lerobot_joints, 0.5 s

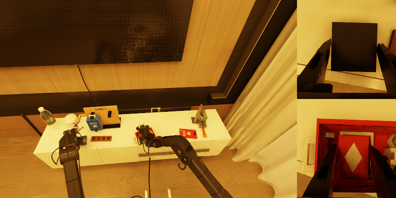R joints 45 140 -117 -2 -31 1, 491 62 35, 67 21 -71, 33 -94 3, 42. L joints 25 113 -67 -23 -16 2, 480 501 30, 63 11 -77, 18 -98 0, 61. Camera -51 62 965, 70 -5 -71, -6 -100 1
{"right_j1.pos": 45.0, "right_j2.pos": 139.6, "right_j3.pos": -117.1, "right_j4.pos": -1.5, "right_j5.pos": -30.5, "right_j6.pos": 1.3, "right_grip.pos": 41, "left_j1.pos": 24.6, "left_j2.pos": 113.1, "left_j3.pos": -67.4, "left_j4.pos": -22.6, "left_j5.pos": -16.1, "left_j6.pos": 2.1, "left_grip.pos": 61}

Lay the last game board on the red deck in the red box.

{"right_j1.pos": 43.7, "right_j2.pos": 140.5, "right_j3.pos": -121.0, "right_j4.pos": 3.6, "right_j5.pos": -27.5, "right_j6.pos": 3.4, "right_grip.pos": 26, "left_j1.pos": 24.9, "left_j2.pos": 111.8, "left_j3.pos": -68.0, "left_j4.pos": -21.2, "left_j5.pos": -16.3, "left_j6.pos": 2.1, "left_grip.pos": 45}
